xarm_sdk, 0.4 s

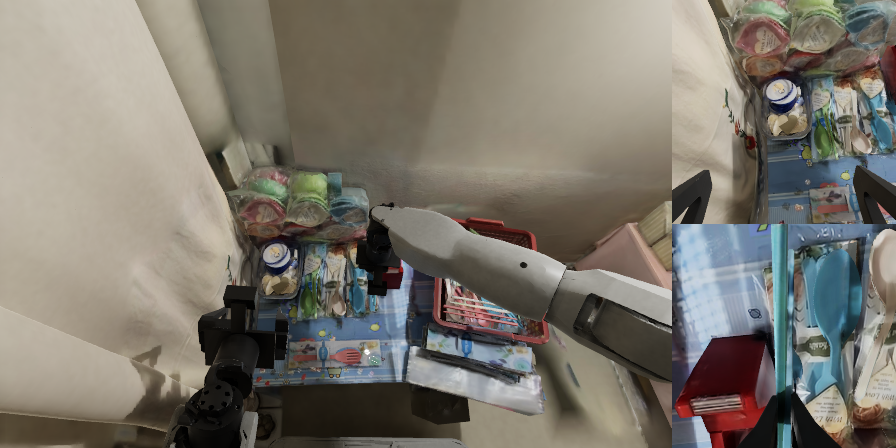R 546 -24 109, -1 -1 -100, 9 100 -1, 8. L 353 218 329, 81 5 -58, -2 -99 -12, 88. Base. Camera 158 60 889, 56 2 -83, 1 -100 -2
right.set_servo_cartesian([546.4, -23.7, 109.0, -179.6, -0.7, 174.6])
right.set_gripper_position(74)
left.set_servo_cartesian([353.4, 217.7, 329.0, -168.1, -53.8, -11.0])
left.set_gripper_position(829)
base.move(0.0, 0.0, 0.0)

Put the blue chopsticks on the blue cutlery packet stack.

right.set_servo_cartesian([550.9, -8.2, 75.8, -179.3, -0.2, 180.1])
right.set_gripper_position(0)
left.set_servo_cartesian([353.5, 217.7, 329.3, -168.1, -53.8, -11.0])
